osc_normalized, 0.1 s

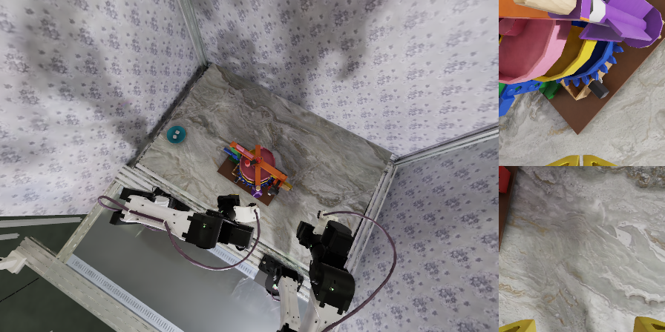R 221 -260 258, 39 8 -92, 16 -99 -2, 43. L 177 14 256, 57 4 -82, -69 -51 -51, 0. Camera 168 -44 942, 20 11 -97, 50 -87 0

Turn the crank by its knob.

[0.010, 0.078, 0.017, 0.009, -0.021, 0.052, 0.06, -0.008, 0.055, 0.034, -0.049, 0.004, 0.040, 1.00]
